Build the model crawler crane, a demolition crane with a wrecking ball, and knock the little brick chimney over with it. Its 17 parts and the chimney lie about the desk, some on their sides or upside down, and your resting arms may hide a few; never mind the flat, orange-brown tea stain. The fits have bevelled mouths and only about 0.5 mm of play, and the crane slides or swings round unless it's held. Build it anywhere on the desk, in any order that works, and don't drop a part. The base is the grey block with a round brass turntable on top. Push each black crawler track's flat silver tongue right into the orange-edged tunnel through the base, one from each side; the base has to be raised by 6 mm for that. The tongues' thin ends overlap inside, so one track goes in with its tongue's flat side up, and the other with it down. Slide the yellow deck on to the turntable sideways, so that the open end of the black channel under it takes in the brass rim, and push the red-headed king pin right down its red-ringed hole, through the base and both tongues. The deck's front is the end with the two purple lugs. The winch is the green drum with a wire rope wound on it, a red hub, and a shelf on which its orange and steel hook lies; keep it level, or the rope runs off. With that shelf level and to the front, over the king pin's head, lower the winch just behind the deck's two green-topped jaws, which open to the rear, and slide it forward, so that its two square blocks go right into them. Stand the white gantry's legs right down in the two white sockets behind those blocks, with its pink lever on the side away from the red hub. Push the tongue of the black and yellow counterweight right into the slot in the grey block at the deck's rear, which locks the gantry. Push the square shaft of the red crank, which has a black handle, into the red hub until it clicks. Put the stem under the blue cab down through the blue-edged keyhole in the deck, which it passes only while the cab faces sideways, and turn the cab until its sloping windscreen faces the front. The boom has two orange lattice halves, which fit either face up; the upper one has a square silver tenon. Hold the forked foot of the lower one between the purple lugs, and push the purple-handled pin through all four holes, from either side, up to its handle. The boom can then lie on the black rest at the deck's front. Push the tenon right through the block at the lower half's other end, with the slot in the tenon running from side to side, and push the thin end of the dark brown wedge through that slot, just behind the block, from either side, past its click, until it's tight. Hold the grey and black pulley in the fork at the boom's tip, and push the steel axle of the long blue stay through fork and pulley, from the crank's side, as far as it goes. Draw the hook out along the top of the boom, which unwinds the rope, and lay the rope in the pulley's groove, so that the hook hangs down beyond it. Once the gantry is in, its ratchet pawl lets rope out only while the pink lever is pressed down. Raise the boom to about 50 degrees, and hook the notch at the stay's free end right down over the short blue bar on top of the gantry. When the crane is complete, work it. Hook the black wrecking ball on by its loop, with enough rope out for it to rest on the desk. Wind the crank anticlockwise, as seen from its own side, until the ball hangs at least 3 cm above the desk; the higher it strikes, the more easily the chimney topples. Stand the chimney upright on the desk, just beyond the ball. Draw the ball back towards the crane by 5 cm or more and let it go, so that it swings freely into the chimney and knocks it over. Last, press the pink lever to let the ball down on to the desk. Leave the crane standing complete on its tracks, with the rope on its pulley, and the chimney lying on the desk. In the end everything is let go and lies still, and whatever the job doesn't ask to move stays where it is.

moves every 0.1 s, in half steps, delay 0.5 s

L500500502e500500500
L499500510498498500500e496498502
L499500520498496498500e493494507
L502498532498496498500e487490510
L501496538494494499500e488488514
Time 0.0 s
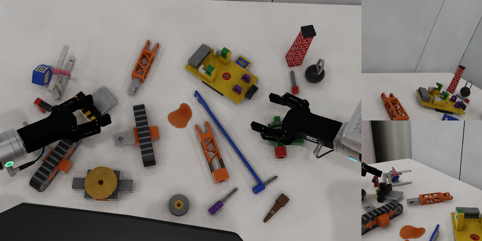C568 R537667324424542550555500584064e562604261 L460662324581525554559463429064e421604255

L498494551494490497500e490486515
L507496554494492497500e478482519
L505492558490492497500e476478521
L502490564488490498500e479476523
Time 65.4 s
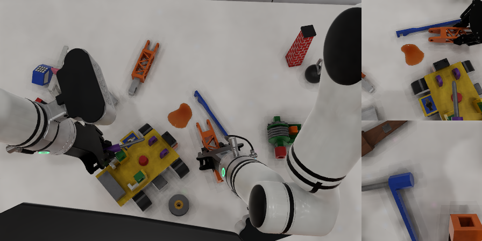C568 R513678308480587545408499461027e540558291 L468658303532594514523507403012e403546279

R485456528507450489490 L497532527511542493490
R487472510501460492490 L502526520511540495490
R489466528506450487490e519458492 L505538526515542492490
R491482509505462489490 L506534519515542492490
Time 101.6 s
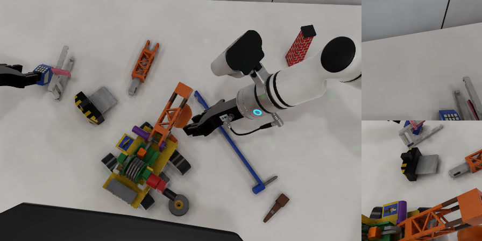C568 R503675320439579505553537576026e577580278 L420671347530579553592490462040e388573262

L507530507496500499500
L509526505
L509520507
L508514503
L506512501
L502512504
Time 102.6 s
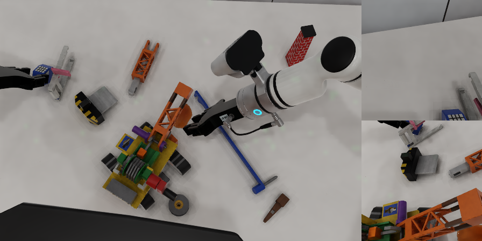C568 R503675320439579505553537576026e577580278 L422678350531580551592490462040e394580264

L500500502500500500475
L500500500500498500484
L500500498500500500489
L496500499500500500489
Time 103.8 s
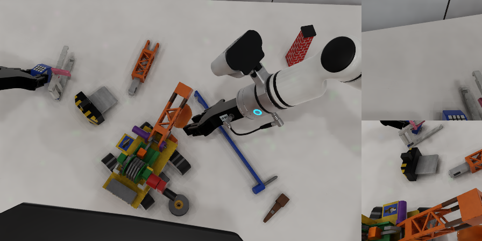C568 R503675320439579505553537576026e577580278 L422680351531580551592489462027e397582265

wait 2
L500474500498498500490
L502448498
L502402502488498501490
L502376498476492499490
L524364495468482498490
L539374477455470496490
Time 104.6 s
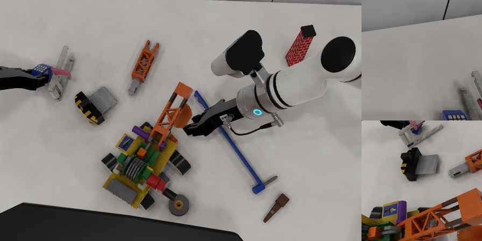C568 R503675320439579505553537576026e577580278 L423680349531581550592487463027e395578266

L568394461449462496490
L583412451445452499490
L599436437448446502490e600428546
L606450432450440506490e608448539
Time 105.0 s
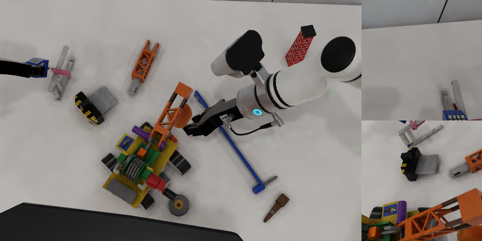C568 R503675320439579505553537576026e577580278 L426661345529588536595478477027e394560271

L618464429457440509490
L612480428462438515490
L601516425472442518490
L598542431484446520490
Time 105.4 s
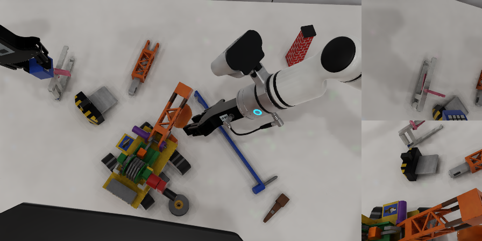C568 R503675320439579505553537576026e577580278 L439645333522597508594477525027e407541280

L571580443498462514490e583506504
L554604463509478509490
L530592480509488505490
L521572487506498501490
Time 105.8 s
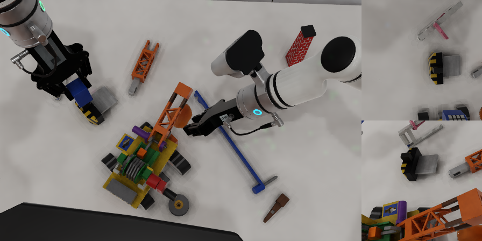C568 R503675320439579505553537576026e577580278 L461641319514598490570497571027e426536285

L500540496
L500514496
hold
hold
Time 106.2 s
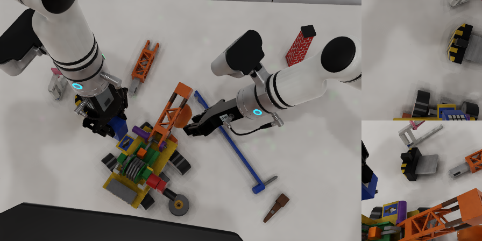C568 R503675320439579505553537576026e577580278 L472659311509599494552501585027e439538286

L498506502506498499490
L499510504514496496490
L500508502510498497490
L503504506
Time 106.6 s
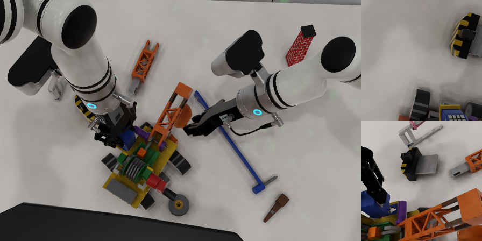C568 R503675320439579505553537576026e577580278 L472664310508600495552500586027e442541287

L500506504
L498508502
L498510500
L500512500
L500512500
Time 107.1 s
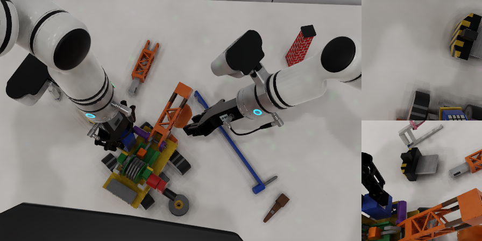C568 R503675320439579505553537576026e577580278 L472666310510600501550494586027e442540286

L500512500
L500508500
hold
L500500500
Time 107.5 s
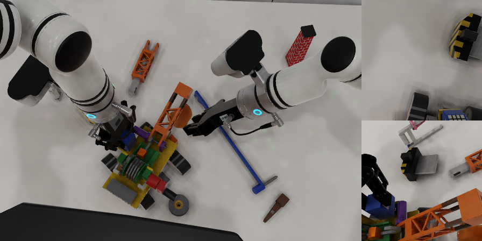C568 R503675320439579505553537576026e577580278 L472667311510600501550494586026e442542287

hold
L500498500
L500496500
hold
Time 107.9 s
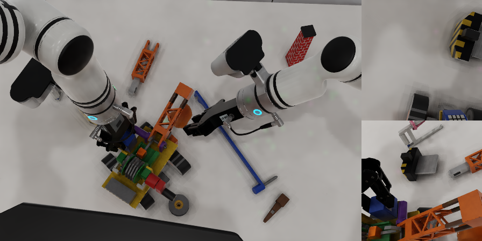C568 R503675320439579505553537576026e577580278 L472669311510600501550494586026e442543287

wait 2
L498498500500530500490
L498498498500560500490
L496500500500566500490
L496502499500568500490
L496502499500568500490
L496502500500568502490
L496502500500568502490
L496502499500568502490
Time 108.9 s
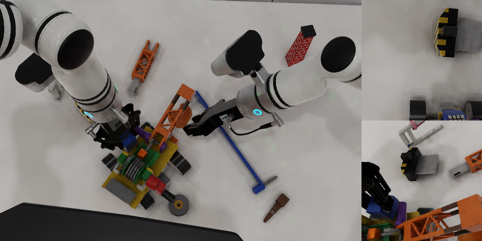C568 R503675320439579505553537576026e577580278 L472668310510600498578494562026e440545287

L496502500500568500490
L496502500500568500490
L496502500500568502490e522508497
L496502500500568502490e526506497
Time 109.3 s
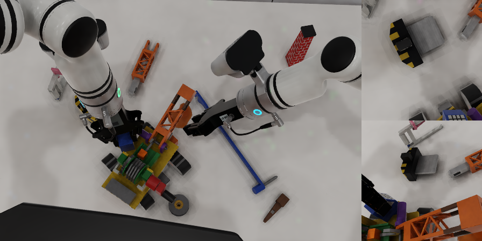C568 R503675320439579505553537576026e577580278 L472668310507600494599494514026e438549287

L502500500500538500490
L502500500500508500490
hold
hold
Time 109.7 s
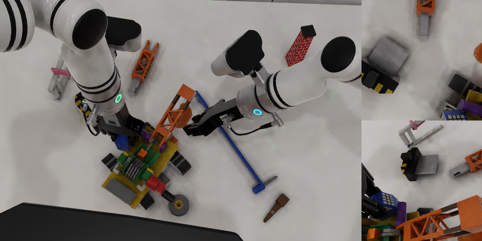C568 R503675320439579505553537576026e577580278 L471668310503600491592494462026e439552287

R535500471515470488500 L500500500500500500514
R572502445530438478500 L500498500500500500509
R593502440531428474500 L498482502500500500506
R597502441529428474500 L498468502
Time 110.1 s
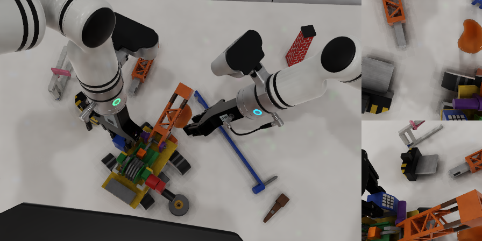C568 R503675320439579505553537576026e578579278 L471668310501600491585494448026e442552287

R593500440527424476500 L500454512503498492500
R595502438524424479500e530446496 L500450516506498483500
R595502438518424482500e524448497 L498464531512494470500
R588494449516424484500 L497484537517490460500
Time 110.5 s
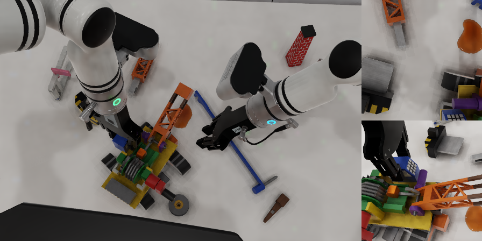C568 R514676310449586497525518595026e582574277 L471667310501600491585494447035e440550287

R588496445512422484500 L491498539517486458500
R591500438508420487500 L491502541517484460500
R554500465505454493500 L491508543519482459500
R521500489501490496500e500486502 L490514546519480459500
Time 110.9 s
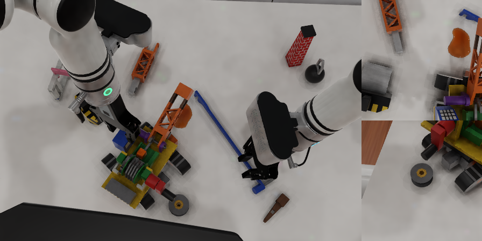C568 R533677296466593488469501595026e589565276 L473659312514599495583485447035e431545287

Re495492507 L487526554520472465500
R495498505 L485536560521468471500e450594454
R496498502 L496544567525468487500
L497552573526466501500
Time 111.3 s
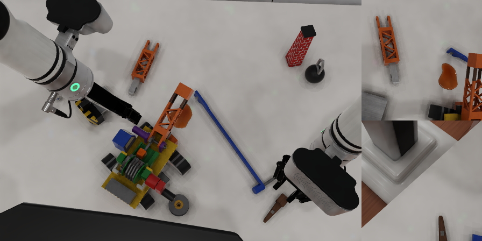C568 R547676286481597482429499570026e592559275 L475658320540591508580469449035e413548284

L513540571531478518500
L517534570528482533500
L535514574529490539500
L546516563526496543500e722500504
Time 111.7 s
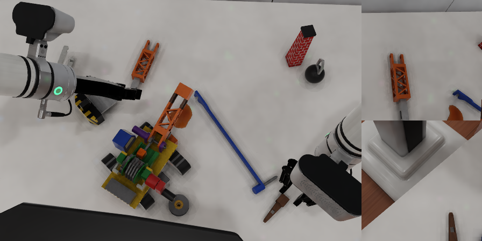C568 R549676286483597482427500568026e592558275 L473662333555577532581460457035e402563277

L541516521511500525500
L540506495
L504504498
hold
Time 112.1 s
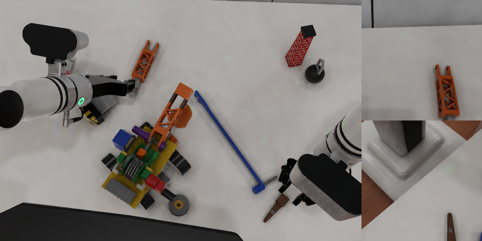C568 R549676286483597482427499568026e592558275 L469674349529577557594488468035e426562285

hold
hold
hold
hold
